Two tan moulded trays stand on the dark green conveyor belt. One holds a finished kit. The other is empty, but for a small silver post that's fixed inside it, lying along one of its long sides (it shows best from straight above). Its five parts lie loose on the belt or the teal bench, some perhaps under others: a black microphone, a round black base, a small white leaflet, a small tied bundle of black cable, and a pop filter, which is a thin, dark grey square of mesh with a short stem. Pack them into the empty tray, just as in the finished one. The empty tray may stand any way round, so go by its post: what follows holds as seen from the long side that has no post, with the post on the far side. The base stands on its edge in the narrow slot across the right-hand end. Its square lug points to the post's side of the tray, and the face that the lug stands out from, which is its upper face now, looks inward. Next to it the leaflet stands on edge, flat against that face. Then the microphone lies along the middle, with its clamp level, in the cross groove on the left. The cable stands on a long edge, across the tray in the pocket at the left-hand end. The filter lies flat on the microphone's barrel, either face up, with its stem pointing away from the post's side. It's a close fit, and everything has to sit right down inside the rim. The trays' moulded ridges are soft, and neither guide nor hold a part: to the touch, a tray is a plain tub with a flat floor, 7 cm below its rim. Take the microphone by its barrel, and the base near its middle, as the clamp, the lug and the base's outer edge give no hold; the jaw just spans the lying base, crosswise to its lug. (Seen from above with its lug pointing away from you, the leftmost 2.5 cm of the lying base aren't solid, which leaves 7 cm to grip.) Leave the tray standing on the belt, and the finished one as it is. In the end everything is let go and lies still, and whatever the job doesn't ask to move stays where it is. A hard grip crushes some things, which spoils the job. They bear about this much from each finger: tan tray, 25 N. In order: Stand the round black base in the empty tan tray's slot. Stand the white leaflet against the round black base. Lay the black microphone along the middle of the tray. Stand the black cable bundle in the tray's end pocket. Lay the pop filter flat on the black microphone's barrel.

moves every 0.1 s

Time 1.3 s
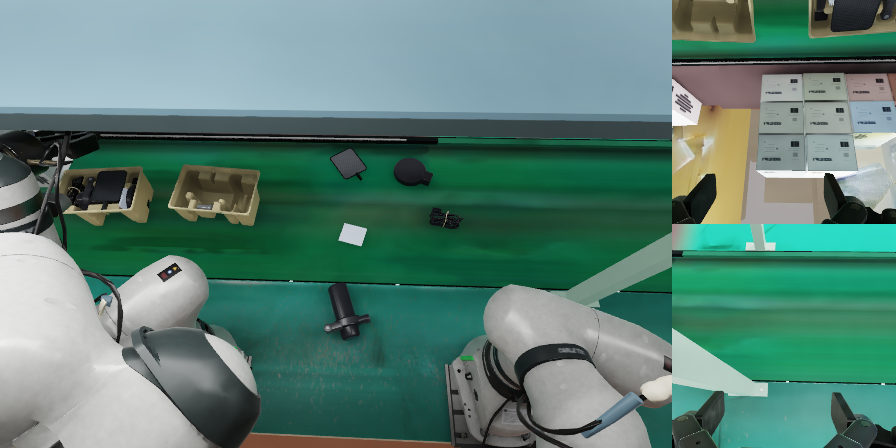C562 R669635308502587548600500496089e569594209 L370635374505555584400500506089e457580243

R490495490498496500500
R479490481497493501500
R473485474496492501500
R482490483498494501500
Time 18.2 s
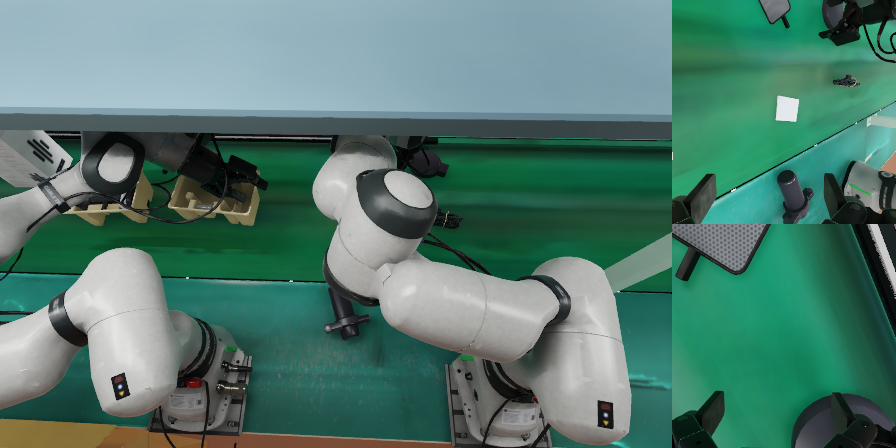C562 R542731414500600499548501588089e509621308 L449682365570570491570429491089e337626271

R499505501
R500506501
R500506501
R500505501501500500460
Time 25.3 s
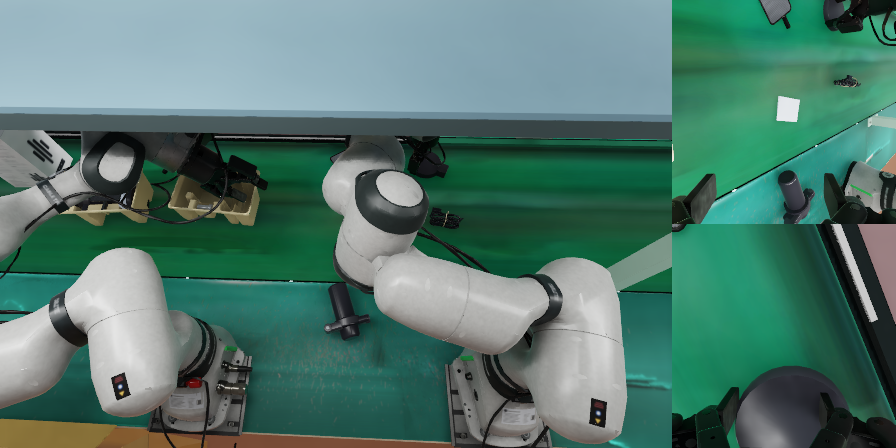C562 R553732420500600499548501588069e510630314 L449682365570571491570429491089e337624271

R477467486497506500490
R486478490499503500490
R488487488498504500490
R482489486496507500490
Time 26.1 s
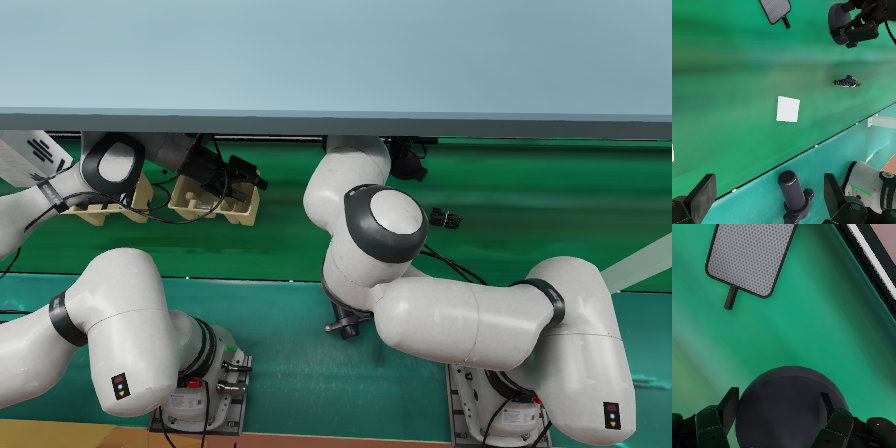C562 R534717409498600491563508577069e507622302 L449682365570571491570429491089e337624271

R477486485497508500490
R474485484497509500490
R478488485497506500490
R478488485498507500490
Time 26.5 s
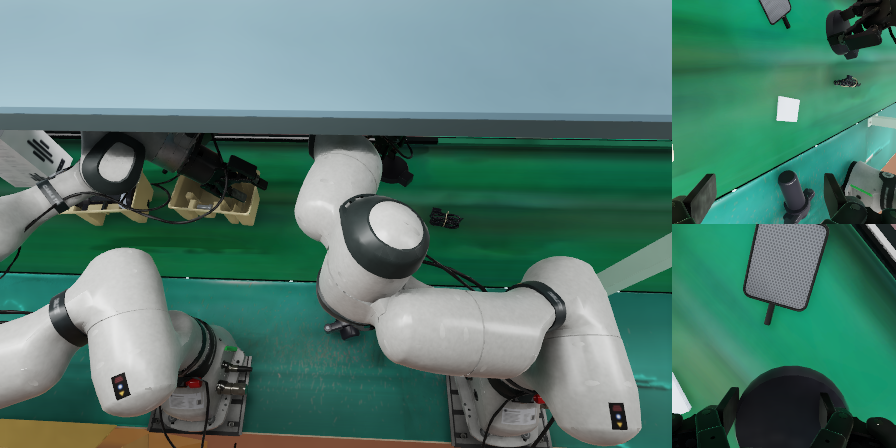C562 R524713403496599488571511569069e505619297 L449682365570571491570429491089e337624271

R477488484497509501490
R480489487498506501490
R479489487498506501490
R479490485497509501490
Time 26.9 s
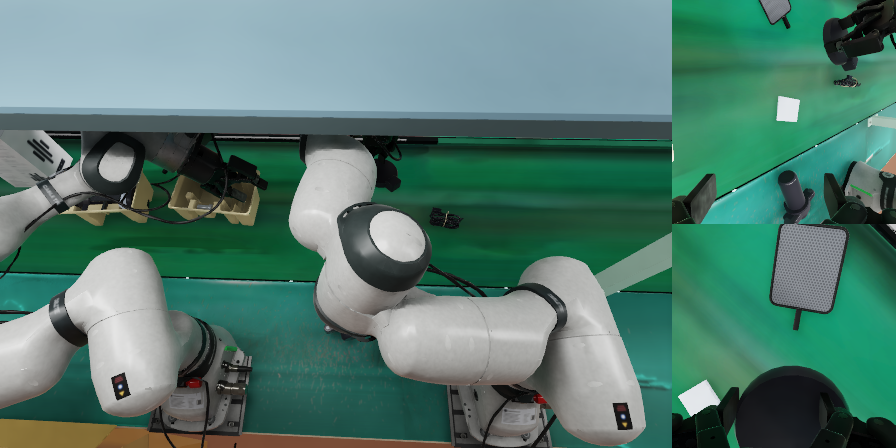C562 R516709398493599485578514561069e505617292 L449682365570571491570429491089e337624271

R482491488498506501490
R481490489499506501490
R480492487498509501490
R473490483497509502490
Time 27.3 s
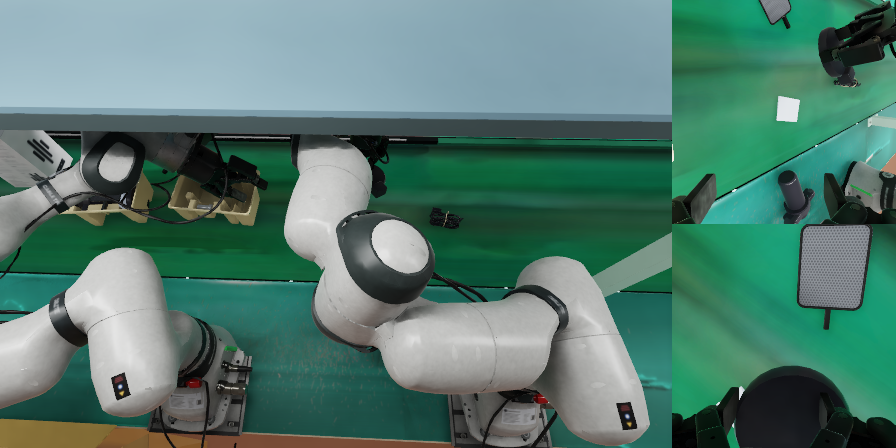C562 R506706393490598483584517551069e505615288 L449682365570571491570429491089e337624271

R472488483498509502490
R472489483499511503490
R471490484499512505490
R469490482499512505490
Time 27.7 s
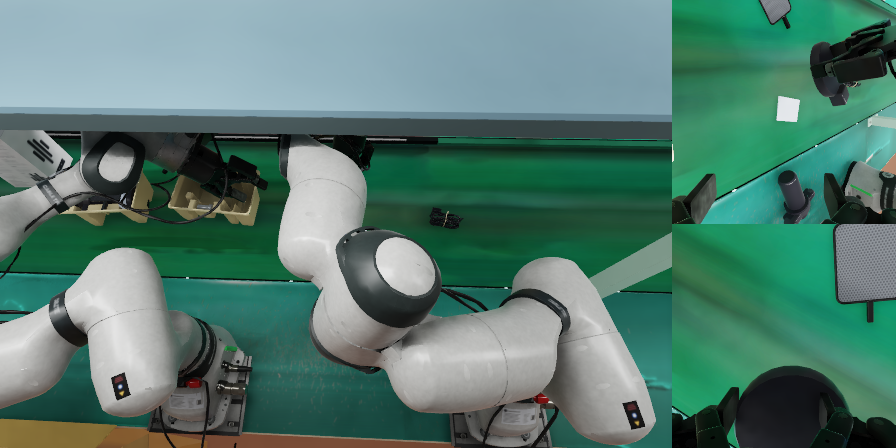C562 R494702386482597483590523537069e505612281 L449682365570571491570429491089e337624271

R474492485499511505490
R479493488500510505490
R481494490500509505490
R481494490501509506490
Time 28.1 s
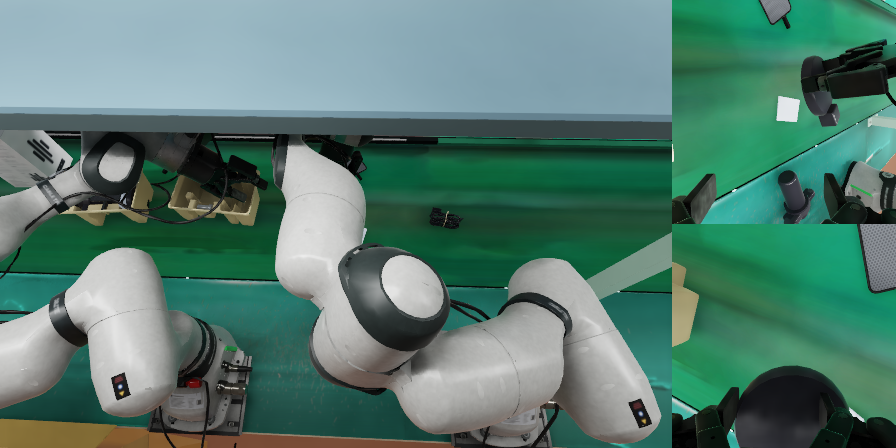C562 R485700382473595486592529524069e506610274 L449682365570571491570429491089e337624271

R481495490501509506490
R483496490501509507490
R483496491500509507490
R483496492501509508490
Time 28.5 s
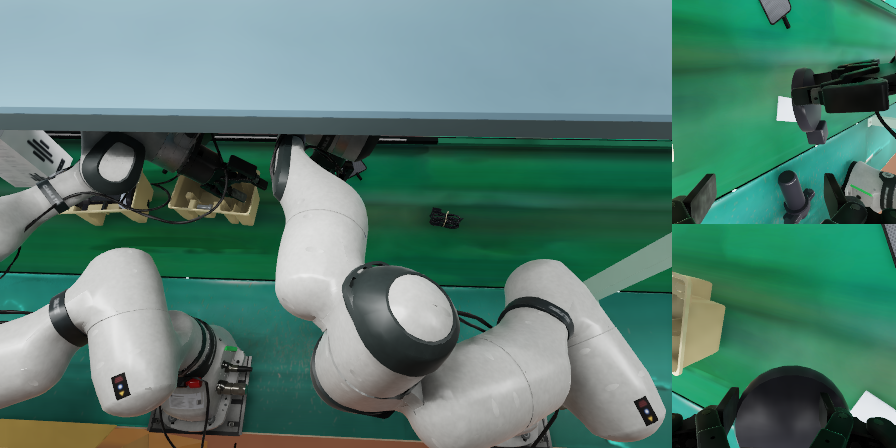C562 R477699378463592491592538512069e507608268 L449682365570571491570429491089e337624271

R484497492501508509490
R484498491501508509490
R485498492501508509490
R485498494501508510490
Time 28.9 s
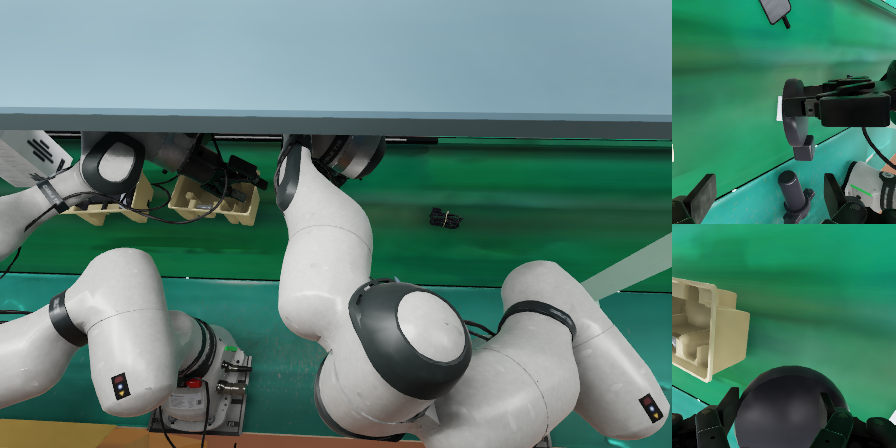C562 R471698376450587498587550503069e508606262 L449682365570571491570429491089e337624271

R486498493501508510490
R487499494501508510490
R487498494501507511490 L505505499500500500460
R487499493501506511490e507489493 L510510499500500500460
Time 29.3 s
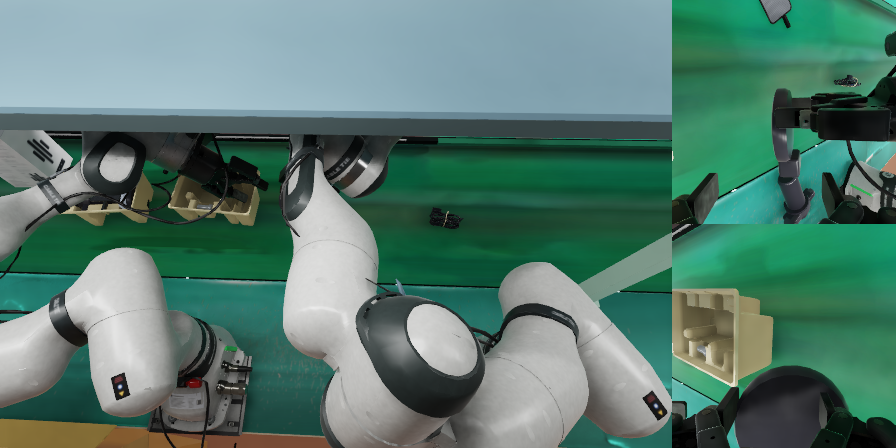C562 R465698373438578505578562494069e510604258 L450683365570571490570429491081e337624272

R489498495501505511490 L513514499500500500460
R488497495501505511490 L513513499500500500468
R493498497501503507490 L511512499500499500478
R498501498 L510511499501499500488
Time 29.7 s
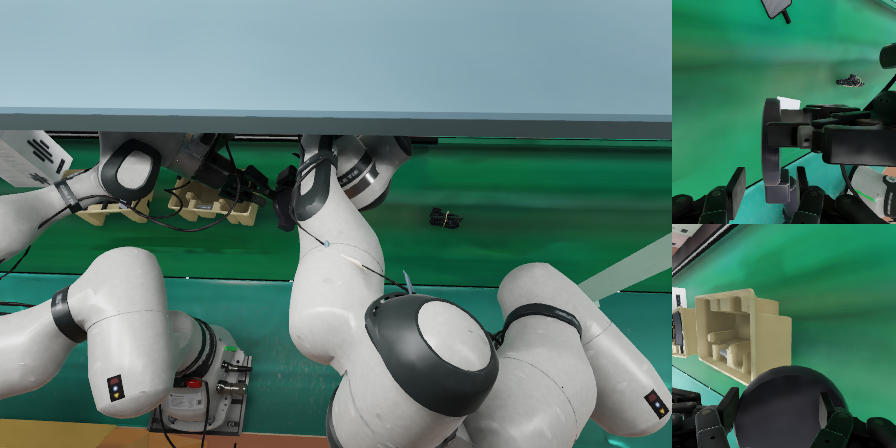C562 R462698372430571509570571491069e512601257 L455688364570571490570429491045e337623277

L509510499
R499498500 L507508499
L506507499
L505506499
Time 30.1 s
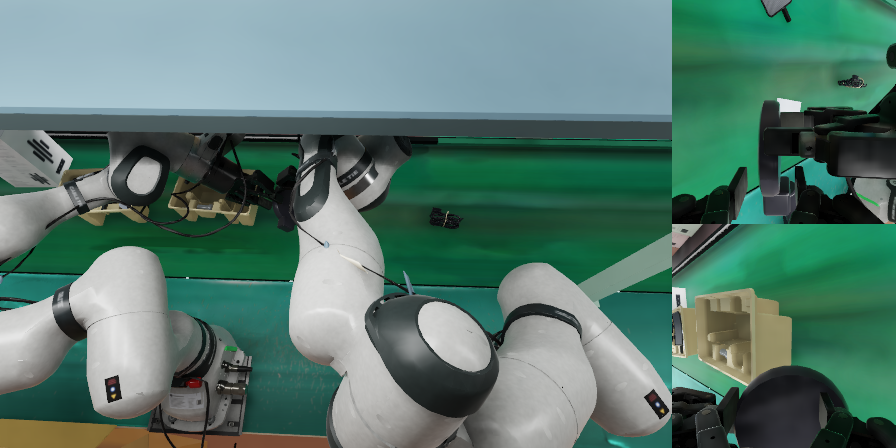C562 R461698372430571509570571491069e512601257 L458691364570571491570429491044e337623279

L505506499
L505505499
L504504500500500500460
L503504500500500500460
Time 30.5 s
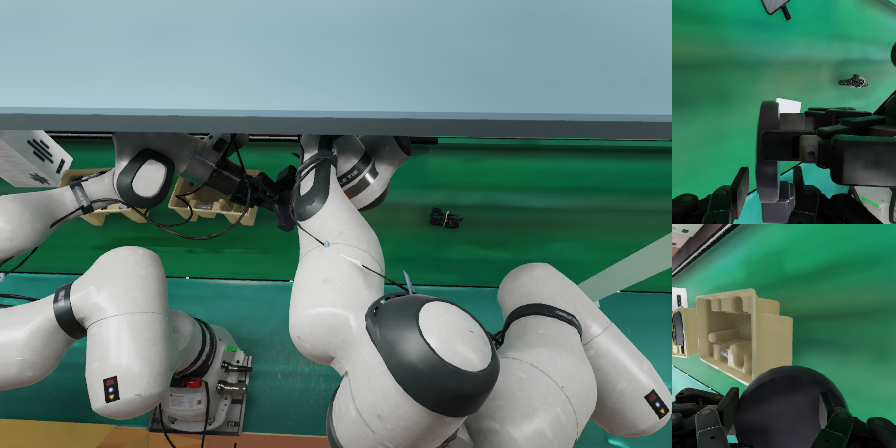C562 R461697372430571509570571491069e512601257 L460692364570571491570429491036e337622281

L501503500500500500460e499506501
L501502500500500500469e499506500
L501500500500500499478
L501500500500500499483
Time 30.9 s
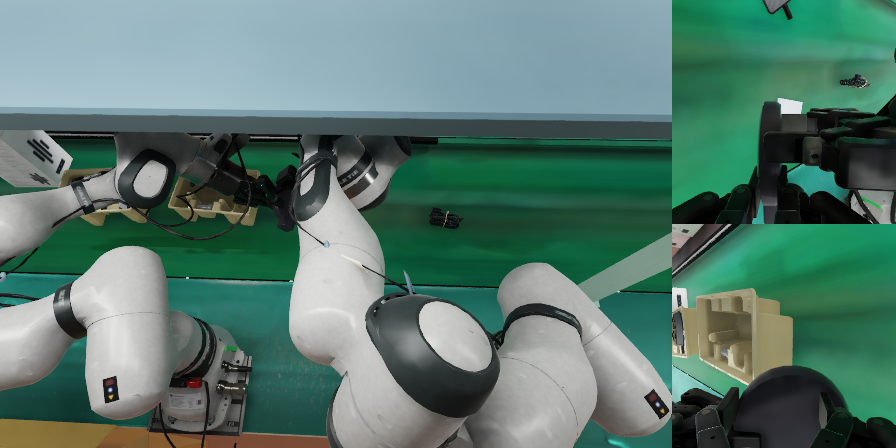C562 R461697372430571509570571491069e512601257 L460693364570571490570429491017e337623282

L501500500500500499483
L501500500501500500483
hold
hold
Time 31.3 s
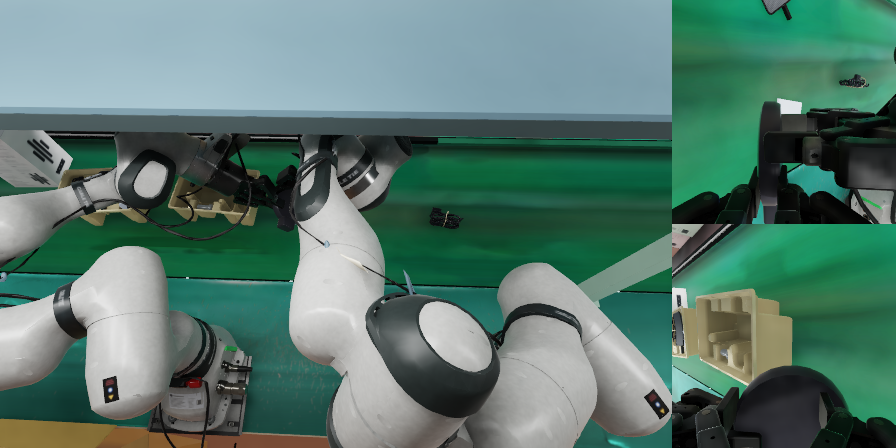C562 R462697372430571509570571491069e512601257 L460693364570571491570429491017e336624282

hold
hold
R500500499500500500521
R500500499500500500521
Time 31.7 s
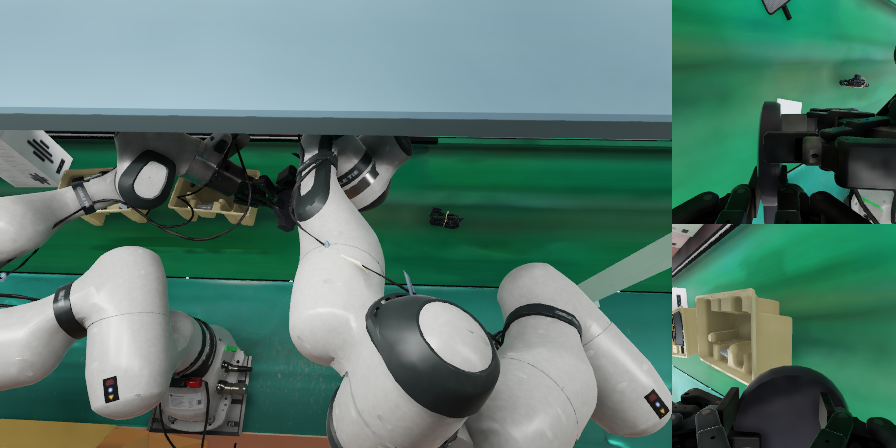C562 R461697372430570509570571491072e512601257 L460693364570571491570429491017e336624281

R502498499500500500521
R505497501500500499514
R515489500500500499505
R521481497
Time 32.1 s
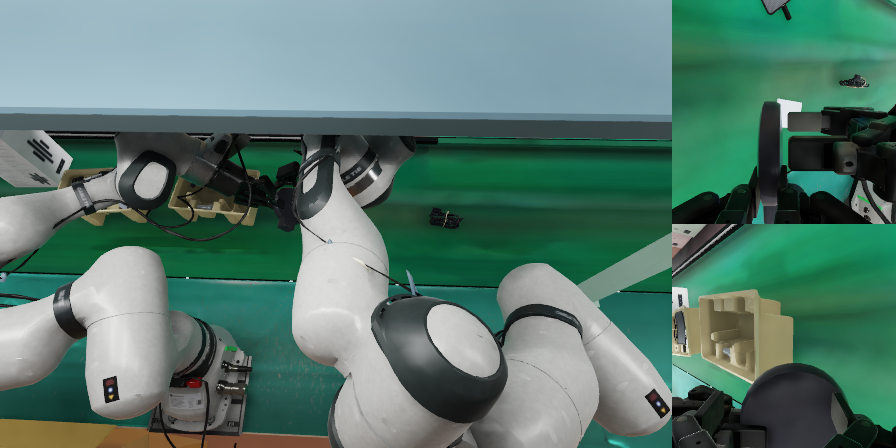C562 R464694372430571509570571491090e513600256 L460693364570571491570429491017e336624282

R525482495499502498500 L493492501491500499490
R522489494498503496500 L488485501483500499490e499507510
R520499494497506492500 L483480503480503499490
R521504494497508490500 L486480503481503500490
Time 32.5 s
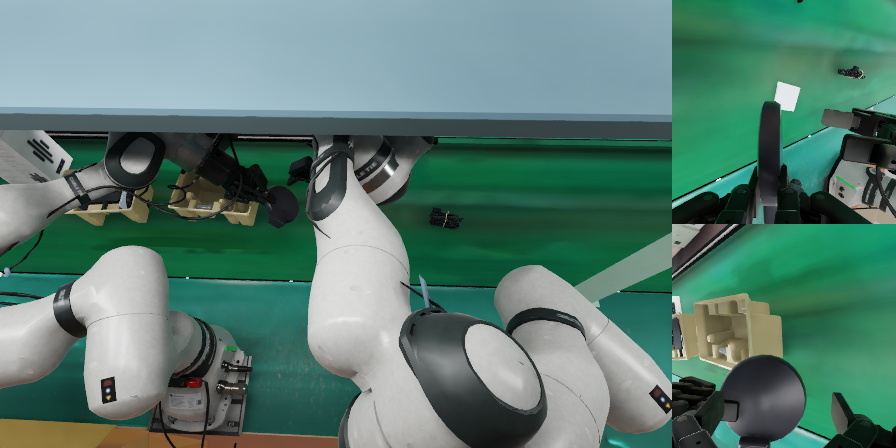C562 R473690370435576511574565484090e517596251 L455688364571566475569428507017e336626285

R521508493497510488500 L485480501481504501490
R518510493496510488500 L482480502481505501490
R517510494496510488500 L480481502481507501490
R517510495496510489500 L481481503482508501490
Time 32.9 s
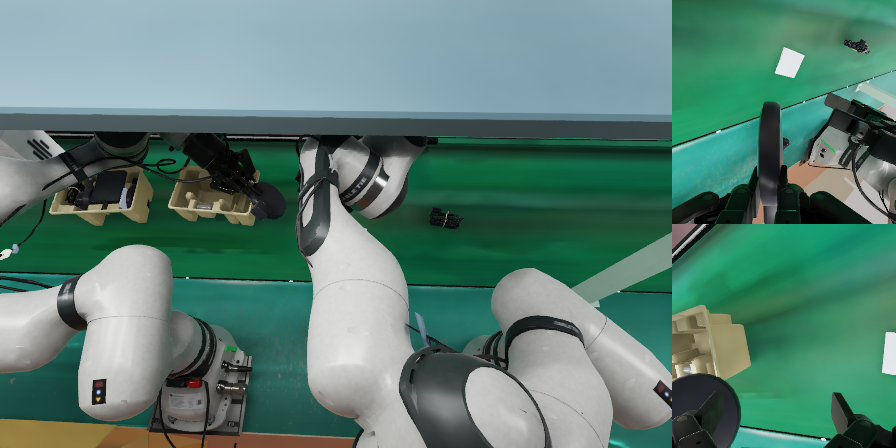C562 R480693367450586514580551469090e518600244 L448680364567557453571433521017e338624296

R517510496496510489500 L480482502483509502490
R515510495495510489500 L477482502484510502490
R515509496495510489500 L473483503485513501490
R514508496495510489500 L473484504486515500490
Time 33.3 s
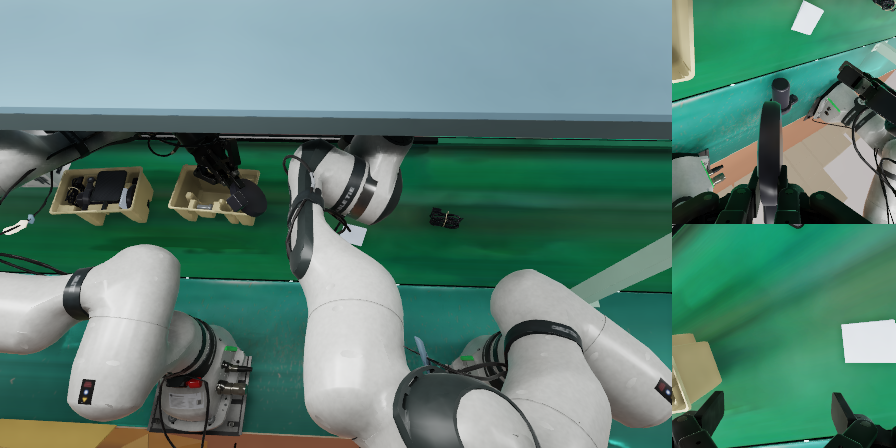C562 R486697365466593514581537454090e517603240 L438674364557546432576440523017e342622309

R514508496495510489500 L472488505490517498490
R514507496494509489500 L472490505493518496490
R514506497494509490500 L470494504497518495490
R514506498493510490500 L471498505500518494490
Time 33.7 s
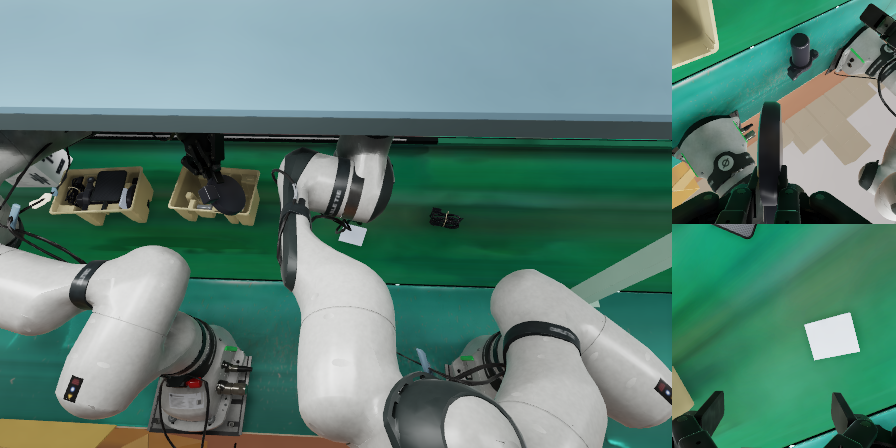C562 R492699362481598509578520440090e516606240 L426671365539538416577437508017e348623323

R513506498493510490500 L473504506505517495490
R512506497494510489500 L474506507508516495490
R511506498495510489500 L476508507512514496490
R511506497495509489500 L477509507514513497490
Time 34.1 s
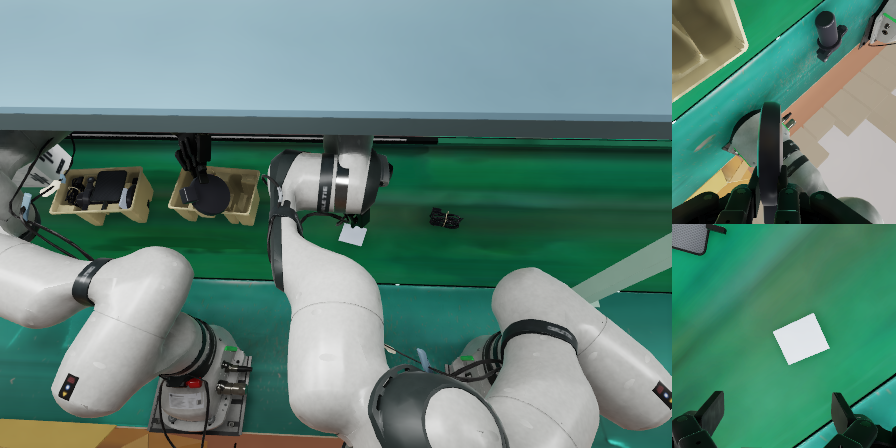C562 R496701360496600502570504429090e514608242 L416675368523547415572433482017e350625327

R507504499497505494500 L480510507516511499490
R503502502 L481511506517509500490
R501501502 L483511506518506501490
L484511506519504503490
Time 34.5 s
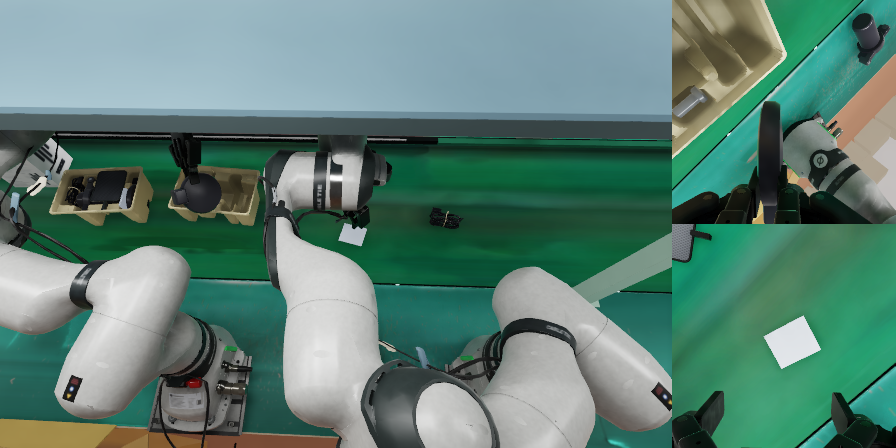C562 R497702360500600500568500426090e512609244 L409679372513567427569441458017e348623322

L485510507519503505490
L487510507519502506490
L488509507518499506490
L488508506518497506490
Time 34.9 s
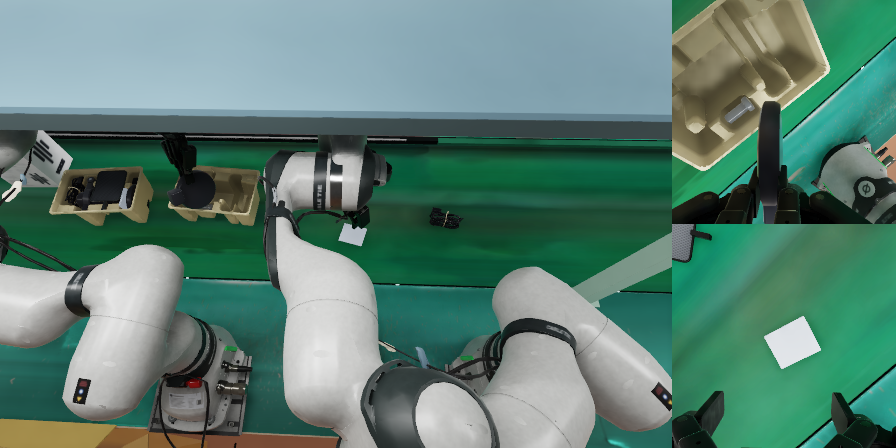C562 R497702360500600500568500427090e512609244 L404684376506585448573461445017e343621311

L487507506517495507490
L489507506517494508490
L491506507516493508490
L491504506515491507490
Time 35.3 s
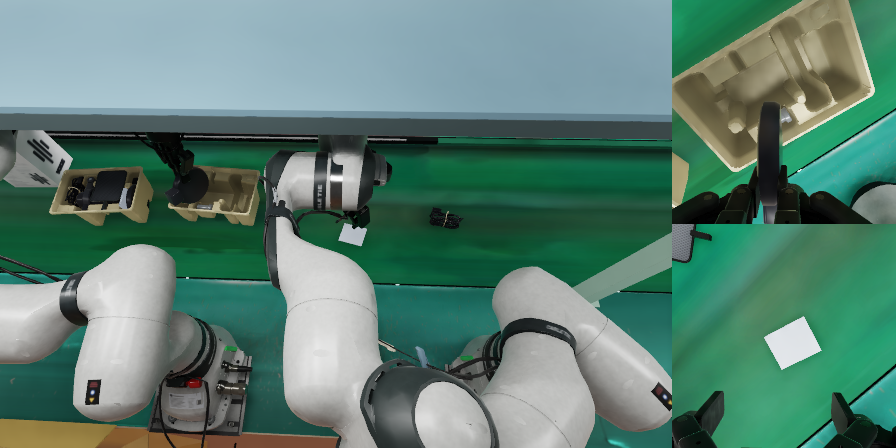C562 R497702361500600500568500427090e512609244 L399686379500595470582483446017e339620299

L490503506514489507490
L490503506513488507490
L492502506512488506490
L493501506511487506490
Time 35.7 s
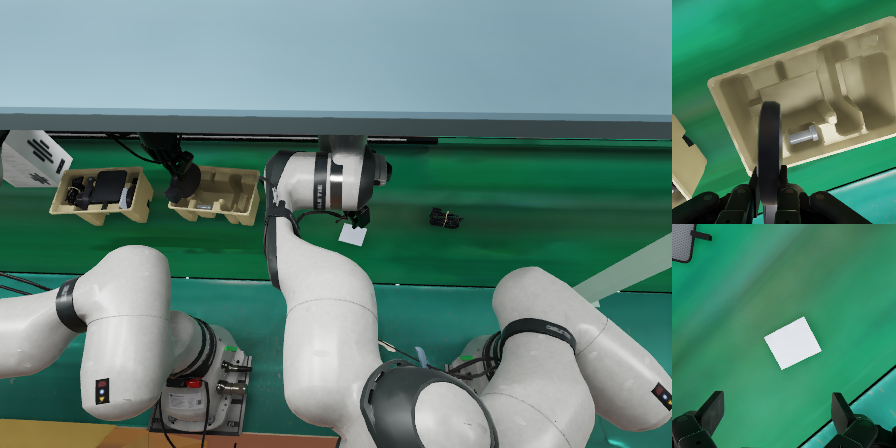C562 R497702361500600500568500427090e512610244 L396687382495599487592499461017e338619290

L494500503506492504490
L495500502505493503490
L495499505506490503490
L494499504506490504490
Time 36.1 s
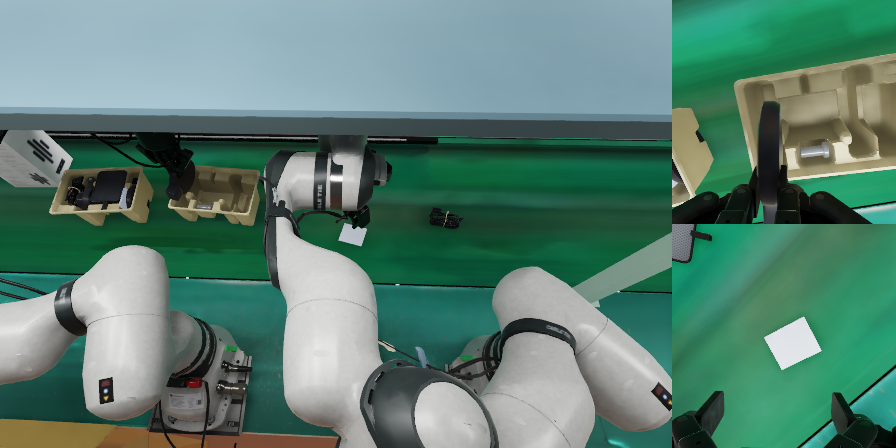C562 R497702361500600500568500427090e512610244 L394687384492600495597506474017e338619286

L494498501506489504490
L493497504506488504490
L495498503505490503490
L497499500502496502490
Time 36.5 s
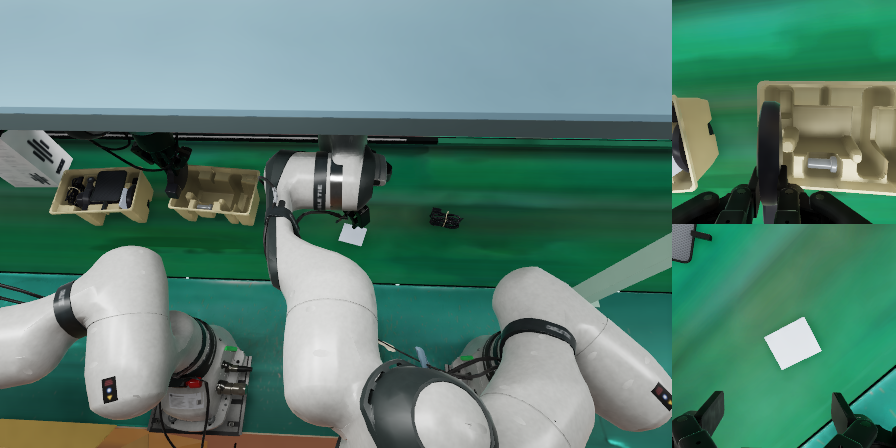C562 R497702361500600500568500427090e512610244 L392687385489599501599511490017e338617283

hold
hold
L498499500
L498499500
hold
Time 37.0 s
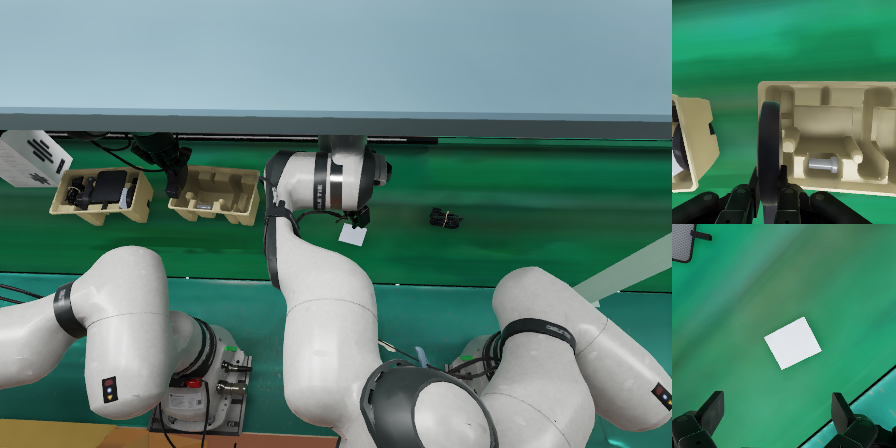C562 R497702361500600500568500427090e512610244 L392687385488599501599512490017e338617283

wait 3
L501502502
L502503504
L502506504
L501508503
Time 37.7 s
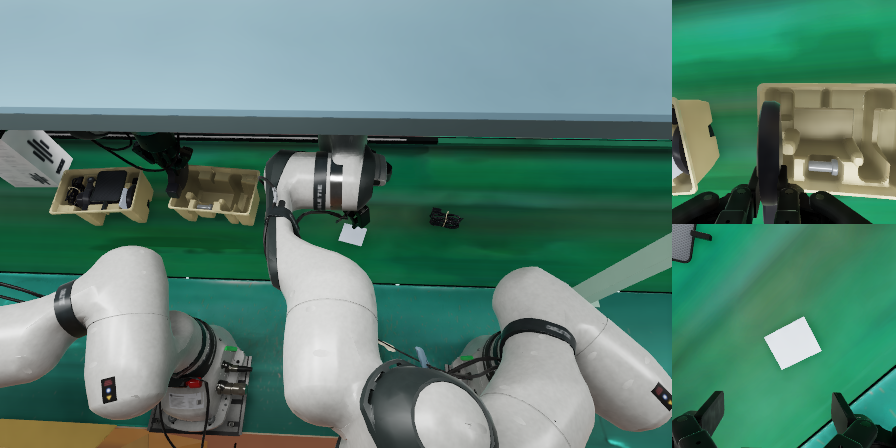C562 R497702361500600500568500427090e512610244 L392688386488599501599512489017e338616283

L500509501
L501508500
L501508500
L501509500
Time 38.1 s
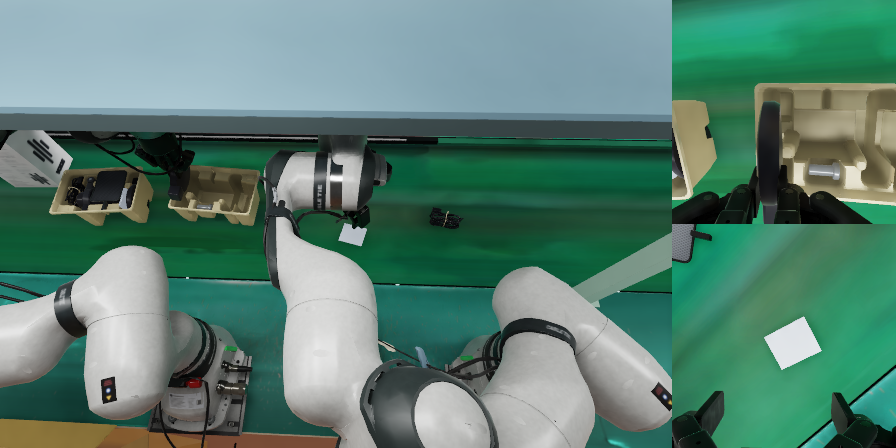C562 R497702361500600500568500427090e512610244 L392691386488599501599512489017e338617284

L500509501
L501508501
L501508501
L502509500
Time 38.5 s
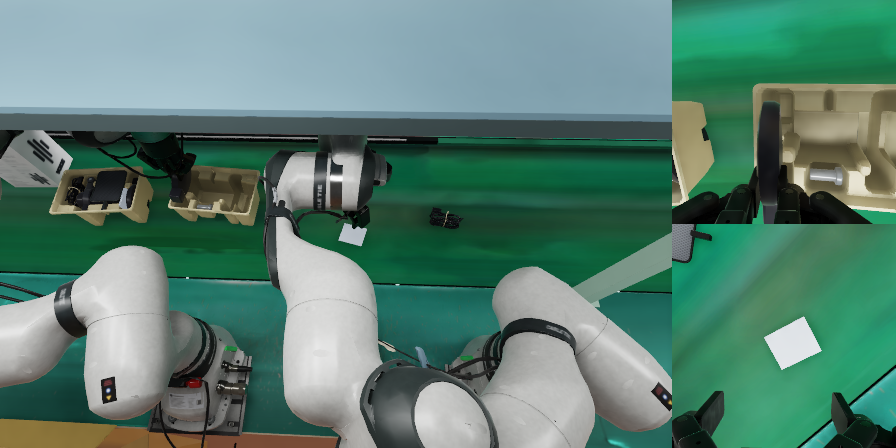C562 R497702361500600500568500427090e512610244 L392694386488599501599512489017e338618284

L502509500
L501508501
L501507501
L502508501
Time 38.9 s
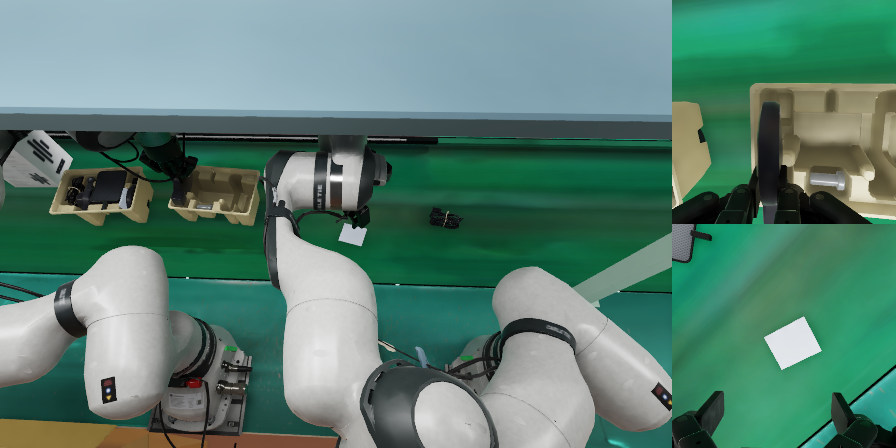C562 R497702361500600500568500427090e512610244 L392697386488599501599512489017e338618284

L502509501
L502509501
L502509501
L502508500
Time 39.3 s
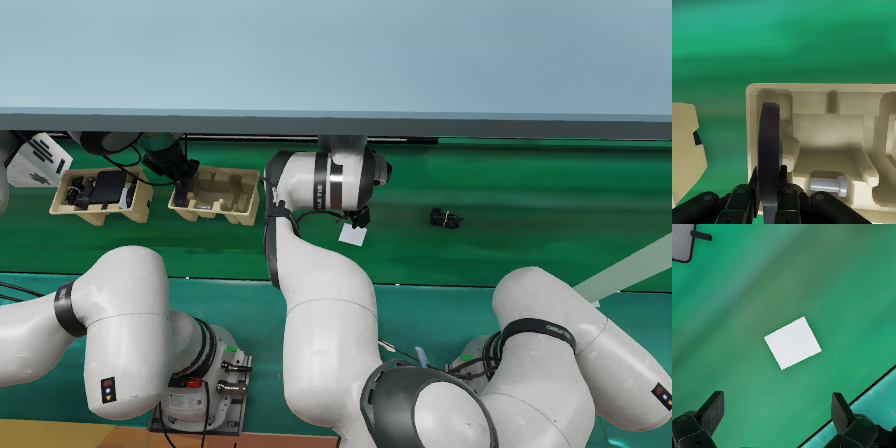C562 R497702361500600500568500427090e512610244 L391700386488599501599512489017e338619284

L502508500
L502508501
L502509501
L502509501
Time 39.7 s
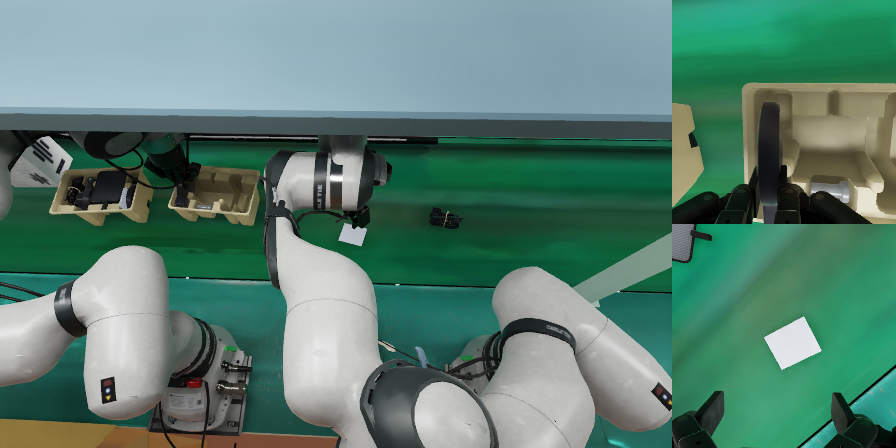C562 R497702361500600500568500427090e512610244 L391703386488599501599512489017e337620285

L502508501
L502508501
L502508501
L502509501
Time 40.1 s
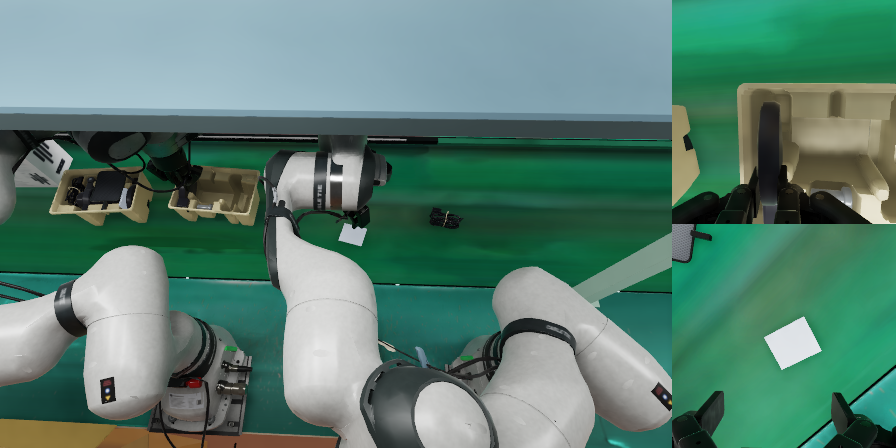C562 R497702361500600500568500427090e512610244 L391706386488599501599512489017e337620285

L502508501
L502509501
L502509501
L502509501
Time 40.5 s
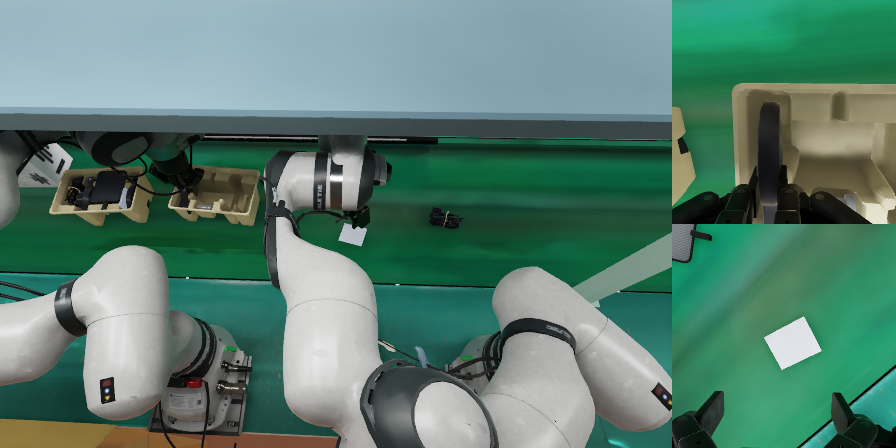C562 R497702361500600500568500427090e512610244 L391709386488599501599512489017e337621285

L503508501
L503508501
L502508500
L502508500
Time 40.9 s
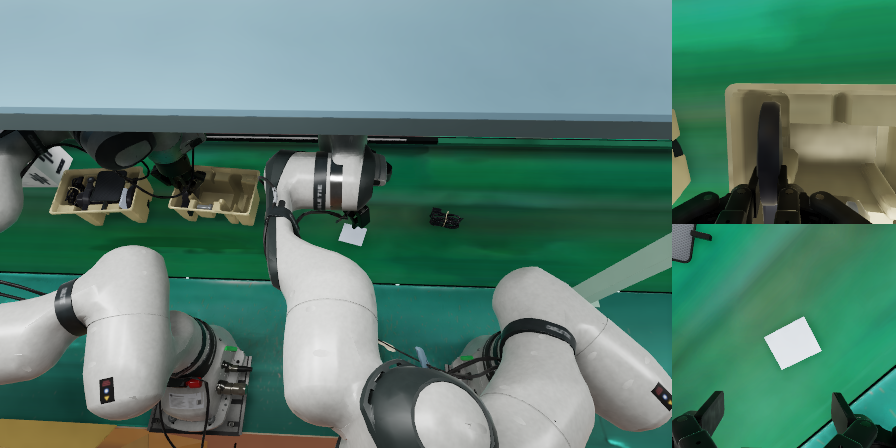C562 R497702361500600500568500427090e512610244 L391712386488599501599512489017e337622286

L502507501
L502505501
L502502501
L502501501
